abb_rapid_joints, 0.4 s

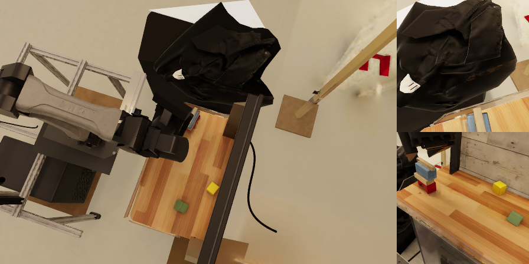R joints 2 72 47 -44 -51 -61, 239 115 122, 20 78 -59, 96 -28 -4, 44. Camera 369 -92 962, -7 22 -97, 95 31 0
MoveAbsJ [1.7,71.8,46.7,-43.6,-51.1,-61.0], vmax, fine, tool0;
g_MoveTo 43.9;

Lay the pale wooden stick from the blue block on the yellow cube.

MoveAbsJ [0.7,82.1,47.1,-37.8,-62.3,-70.1], vmax, fine, tool0;
g_MoveTo 44.2;
